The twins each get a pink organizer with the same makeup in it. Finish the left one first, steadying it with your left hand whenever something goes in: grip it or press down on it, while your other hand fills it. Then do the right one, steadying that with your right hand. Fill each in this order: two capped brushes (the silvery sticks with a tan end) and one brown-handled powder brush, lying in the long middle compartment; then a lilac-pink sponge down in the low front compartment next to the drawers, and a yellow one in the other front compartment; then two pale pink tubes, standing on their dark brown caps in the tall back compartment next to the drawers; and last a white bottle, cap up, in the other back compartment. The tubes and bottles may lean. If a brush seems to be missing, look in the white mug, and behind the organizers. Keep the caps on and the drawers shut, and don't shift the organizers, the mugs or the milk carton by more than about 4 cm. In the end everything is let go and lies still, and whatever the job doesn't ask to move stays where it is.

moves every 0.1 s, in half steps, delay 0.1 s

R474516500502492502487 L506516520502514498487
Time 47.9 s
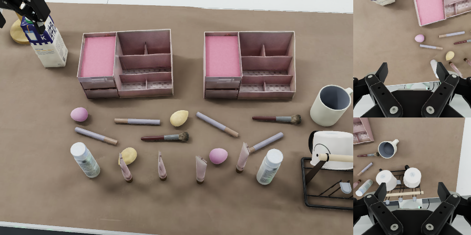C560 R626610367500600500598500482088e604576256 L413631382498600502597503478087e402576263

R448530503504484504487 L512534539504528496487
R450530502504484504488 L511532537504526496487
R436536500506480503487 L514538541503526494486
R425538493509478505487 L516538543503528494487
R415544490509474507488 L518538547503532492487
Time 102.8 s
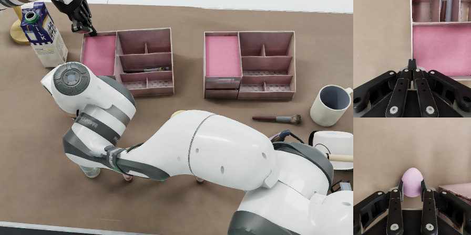C560 R421711377473591531497467594030e537639291 L429689435526597501504500400003e397599318

R496502504502500500470
R498500504
R500500504
hold
hold
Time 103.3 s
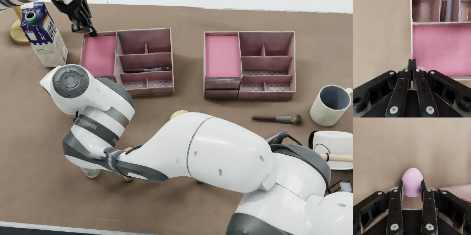C560 R420711378473591532498466594031e537640291 L429689435526597501504500400003e397599318

R504482500
R504464498
R508430499496504498490
R514402499494506499490
R526376504490510499490
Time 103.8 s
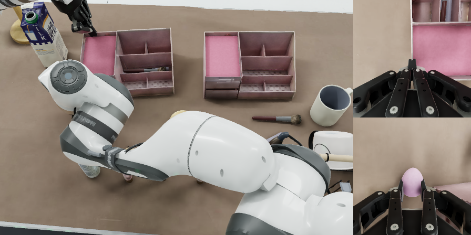C560 R420706380473590533499465594031e537640291 L429689435526597501504500400003e397599318

R535362507488512501490
R552364515484512501490
R562372523482510504490
R577388531482510504490
R584402539482508504490
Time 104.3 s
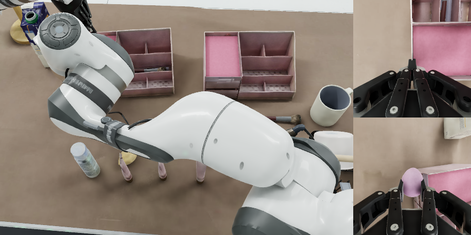C560 R429681385477592533508468594031e540634292 L429689435526597501504500400003e397599318

R581424535482504504490
R575438529482502504490
R566450524484500503490
R566468522484500503490
R566482522484500503490
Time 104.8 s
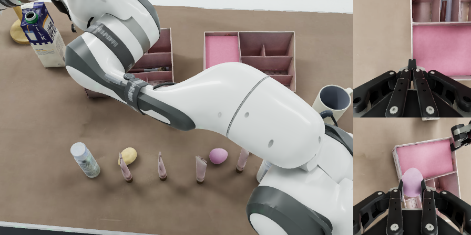C560 R445668397479593530516473595031e546629297 L429689435526597501504500400003e397599318

R568490522484500503490
R557522513484500503490e547440510
R546552502484500503490
R535570493486498503490
R520584482488498503490
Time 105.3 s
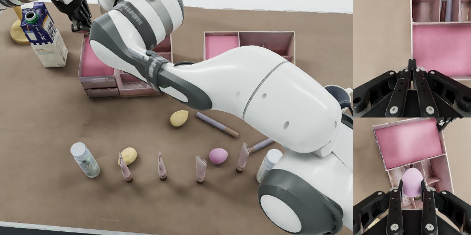C560 R457671406480594527521477595030e551627300 L429689435526597501504500400003e397599318

R512586473488498503490
R507578467488498503490
R505558467490498505490
R505544469490498505490
R505534471492498505490
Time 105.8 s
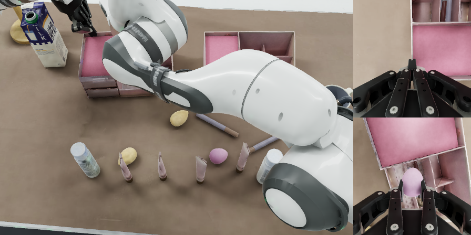C560 R458687406481595525521479596031e553626302 L429689435526597501504500400003e397599318

R506528473492500505490
R504522474492500505490
R506518475492500505490
R506516477494500505490
R504516480495500507490
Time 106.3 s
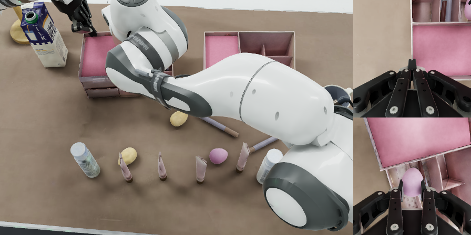C560 R458693405481595524521480596030e553626302 L429689435526597501504500400003e397599318

R506516479495500507490
R506516479494500505490
R506510479492500505490
R506502479494500505490
R504498482494500505490
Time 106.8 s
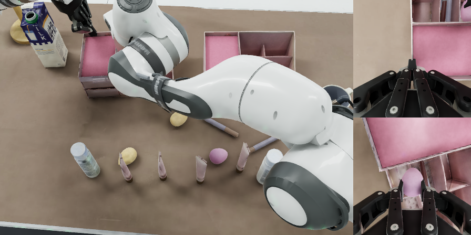C560 R458696405481595524521480596030e553626302 L429689435526597501504500400003e397599318

R504498482494500505490
R504498480494500505490
R504498480494500505490
R508500479494500503490
R510508479494498501490
R510516479494498499490
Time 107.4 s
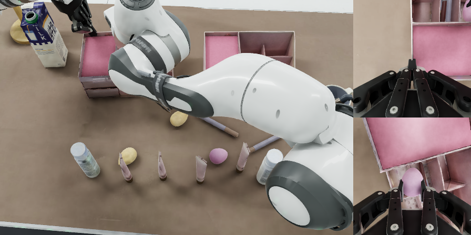C560 R458694405478594524522481596030e554624302 L429689435526597501504500400003e397599318

R507522483496496498490
R503522490
R500516496
R498506500
hold
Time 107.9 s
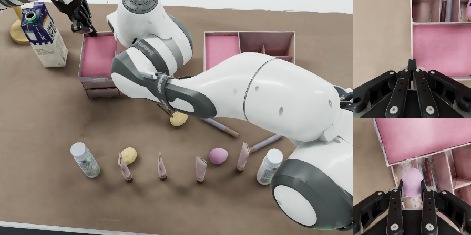C560 R459697402478595522521483596030e555622301 L429689435526597501504500400003e397599318

R498496504
R498496504
R498496504
R496498502
R496498502
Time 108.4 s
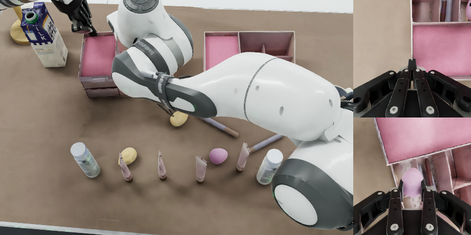C560 R459696403478595522521482596030e555622301 L429689435526597501504500400003e397599318

R496498502
R498500502
R498500502
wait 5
R498520502
R498538502
R498544502
R498544502
R498532502500502500517
R498518502500502500517
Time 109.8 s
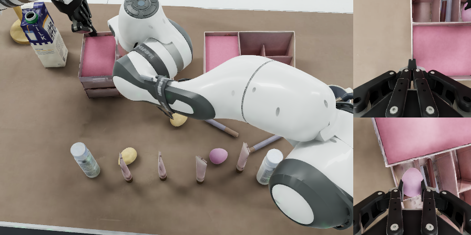C560 R459702402478595521520483596030e555624302 L429689435526597501504500400003e397599318

R500508502502502500517
R498502504502502500510
hold
hold
hold
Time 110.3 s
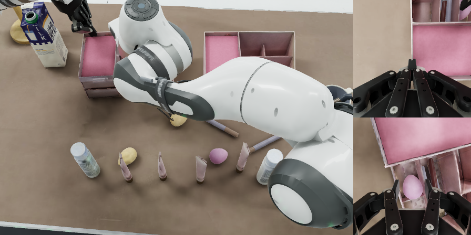C560 R459702402478595521520483596047e554624302 L429689435526597501504500400003e397599318

hold
hold
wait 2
R500484500
R500464500
R513448489495486494507
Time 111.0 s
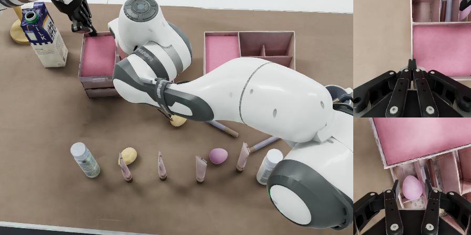C560 R459702403478595522521483596047e554624302 L429689435526597501504500400003e397599318

R530438475491474489507
R550450455484460483510
R565462440480454482500
R574480429478450482507
R579496423478450480500
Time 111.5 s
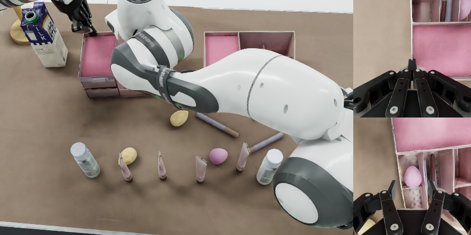C560 R463695400483597515504486599058e556622302 L429689435526597501504500400003e397599318

R581508416478448480500
R582512410478448480500
R584512408478448480500
R586510408478448480500
R585508414480452480500
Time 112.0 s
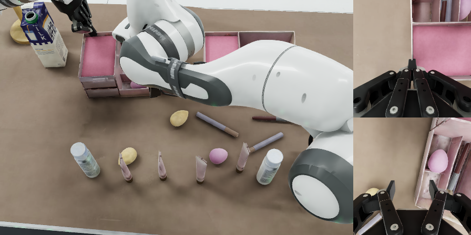C560 R475698390492600500473498596062e560616301 L429689435526597501504500400003e397599318

R579504423482456482500
R572502431484462483500
R557496447489472487500
R552494453491476489500
R548494458493476489500
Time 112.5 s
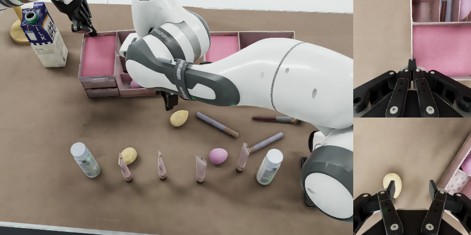C560 R483701381501599490454509588062e563612300 L429689435526597501504500400003e397599318

R549494459495478488500
R549494461495478488500
R547492464495480490500
R547490466495480490500
R547490466495482490500
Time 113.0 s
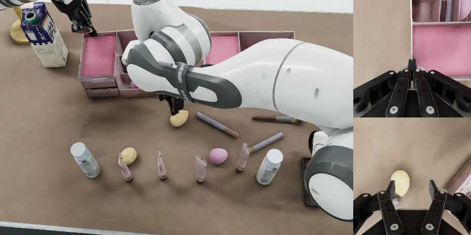C560 R487702377505599488447513584062e564611300 L429689435526597501504500400003e397599318

R545490468495484490500
R540488470495486492500
R536488475497488492500
R532486477497490492500
R530486479497490494500
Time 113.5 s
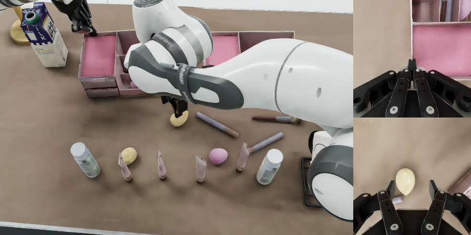C560 R489703376507599486444515581062e564610299 L429689435526597501504500400003e397599318

R530486479497492494500
R530486481499492494500
R526488482499494494500
R519494484500496496500
R511500489
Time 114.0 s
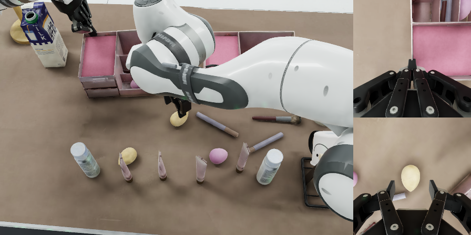C560 R491701374510599486442517579062e566608298 L429689435526597501504500400003e397599318

R506504495
R500506500
R496506504
R495504507
R493502507
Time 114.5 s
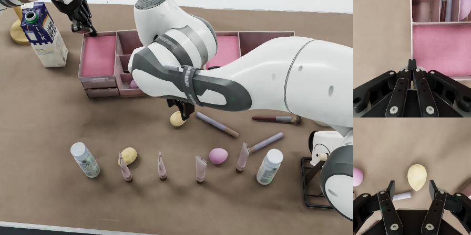C560 R493701372511598486441518579062e567606297 L429689435526597501504500400003e397599318

R493502507
R493502507
R495502507
R494502505
R496502504
R496502504
R496522504
R498542502
R498556502
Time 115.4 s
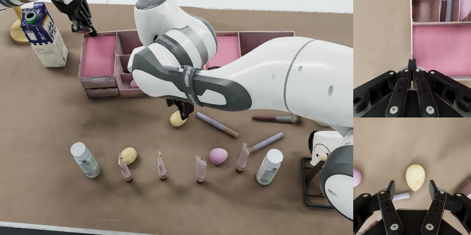C560 R493701373511599486441517579062e567607298 L429689435526597501504500400003e397599318

R500562500
R504550500
R506536499
R506518497
R506508497
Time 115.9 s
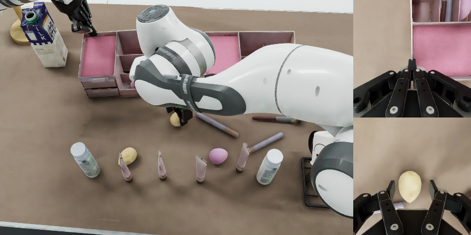C560 R492711373510598486441517579062e566610300 L429689435526597501504500400003e397599318

R506502497
R506502497
R506500497500500498460
R506502497500500498460
R506500497500500498460
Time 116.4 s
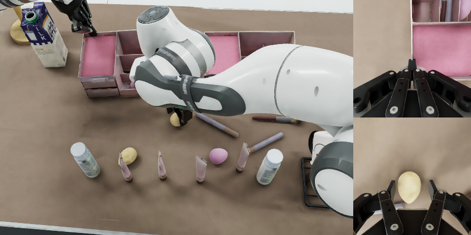C560 R492711373510598486441517579052e565610300 L429689435526597501504500400003e397599318

R506500495500500498460
R506500495500500498471
R504500496500500500471
R504498498500500500471
R502498498
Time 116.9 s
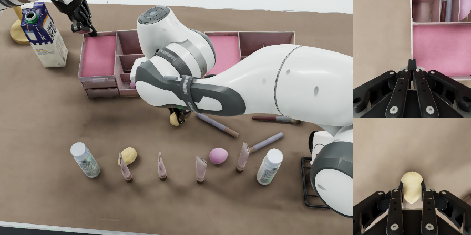C560 R492712373511598486441518579029e566610300 L429689435526597501504500400003e397599318

R502496498
R502496498
R502496498
R500480500502504500490
R498464502504506502490
R486448523510520503490
R476440540517530507490
R465442559521540508490
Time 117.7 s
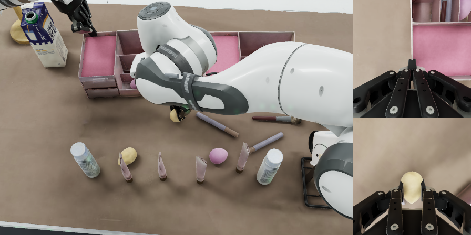C560 R492707375509599489444515582029e566608299 L429689435526597501504500400003e397599318

R456450572523542510490
R449460581523544510490
R445468585521544510490
R454482566515532507490
R454492566515528507490
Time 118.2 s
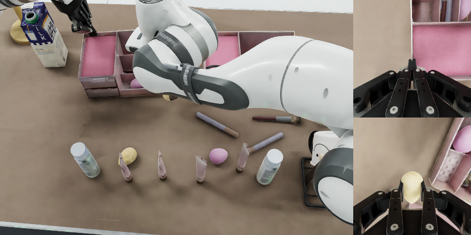C560 R487697386503600502467499594029e565607297 L429689435526597501504500400003e397599318

R454500566515528507490
R456502566515528507490
R461504556510520505490
R464508549508518503490
R466510545508516503490
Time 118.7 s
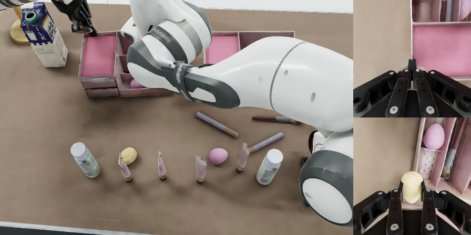C560 R483694395500600510482490598029e562611299 L429689435526597501504500400003e397599318

R468512543508516503490
R469514539508514503490
R471514537506514503490
R473514535506514503490
R473512535506514503490
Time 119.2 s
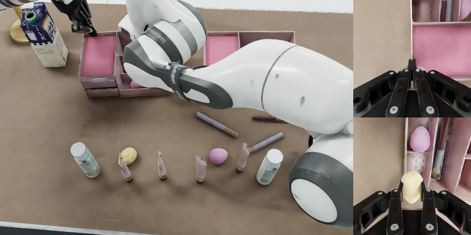C560 R480695399500599514490486598029e559615300 L429689435526597501504500400003e397599318

R475512532506512503490
R478510526506508501490
R480510522504504502490
R482510518
R483508516
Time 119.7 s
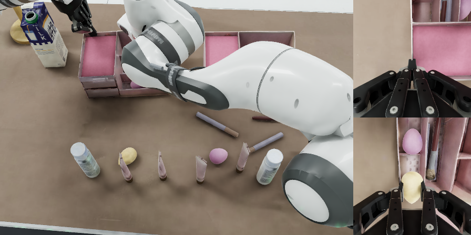C560 R479695402500599516494484598029e558618301 L429689435526597501504500400003e397599318

R485510515
R485510515
R485506515
R485498513
R489488513
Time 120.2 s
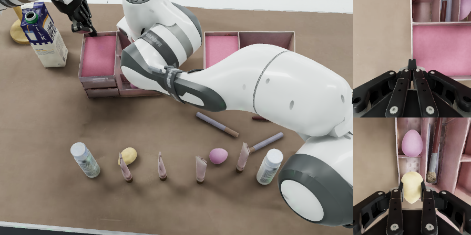C560 R478699403500599516494484598029e557620302 L429689435526597501504500400003e397599318

R495482507
R500484502
R504490498
R505496493
R503500494
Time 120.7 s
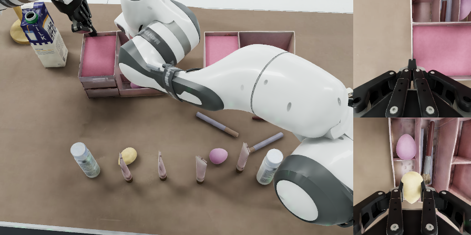C560 R477696404499598518495482598029e556622302 L429689435526597501504500400003e397599318

R503502494
R503500494
R502500496
R502500496
R502500496
R502500496
R502500496
R502500496
R502500496
R502498496
R502498498
hold
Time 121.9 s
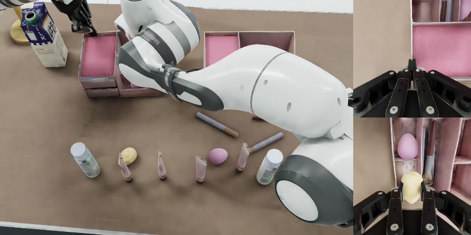C560 R477697404499599517495483598029e556622302 L429689435526597501504500400003e397599318

hold
hold
hold
hold
hold
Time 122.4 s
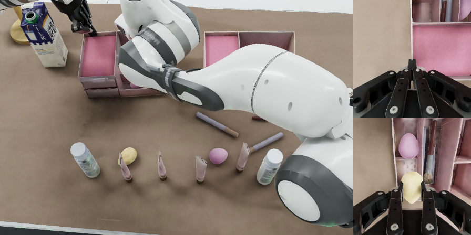C560 R477696403500599517495483598029e557621302 L429689435526597501504500400003e397599318

hold
R500518502
R500536502
R500540502
R498540502
R496526504500502500517
R497514506502502500517
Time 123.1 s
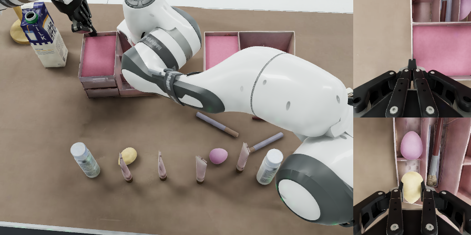C560 R478701403500599516495484599029e557621302 L429689435526597501504500400003e397599318

R495508509502502502517
R495506510502502502510
R495508509
R495506509
R495508509
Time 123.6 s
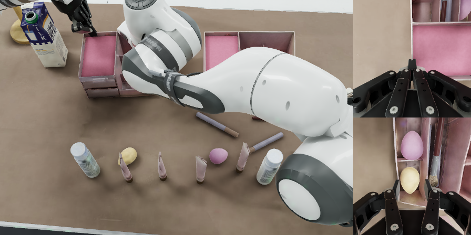C560 R478702403499599517495483599046e557621302 L429689435526597501504500400003e397599318

R497506508
R497506506
R499502506
R499500506
R498480504
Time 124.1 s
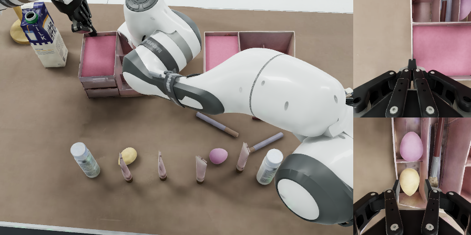C560 R477703403499599517496483598046e557621302 L429689435526597501504500400003e397599318

R498460504
R506436479499502508500
R518418450497506516500
R529418421494508523493
R543428394492508527493
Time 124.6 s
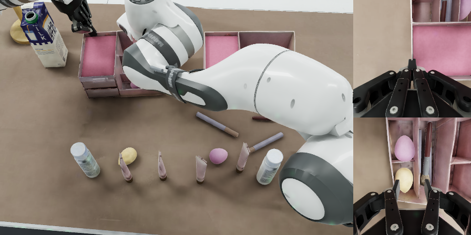C560 R476696404494598520498480598046e559618301 L429689435526597501504500400003e397599318

R555440375490508527494
R552464391491506517500
R554472387491508517500
R550476385492508519500
R550474381492510525500
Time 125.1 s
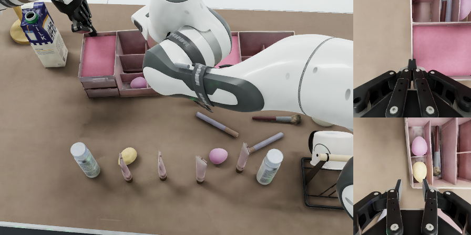C560 R481686392481596519505482598039e570598291 L429689435526597501504500400003e397599318

R548478403494506519500
R553476401496506518500
R555472397496506520500
R554470389496506522500
R552476409497504516500
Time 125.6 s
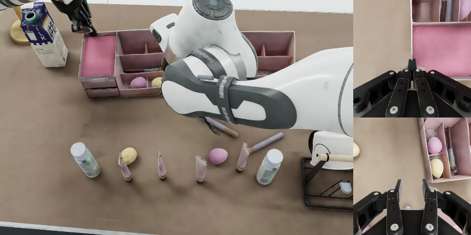C560 R484682378468593517513486598039e579587280 L429689435526597501504500400003e397599318

R556476407497504516500
R554476403498506518500
R557474395498506522500
R551480415501506516500
R556478411501506516500
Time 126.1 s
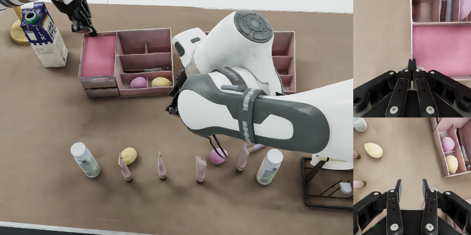C560 R489677364456588516519491598039e585580266 L429689435526597501504500400003e397599318

R556476407502508518500
R557476398500508522500
R551480417501506514500
R550480411501506516500
R548480409502508518500
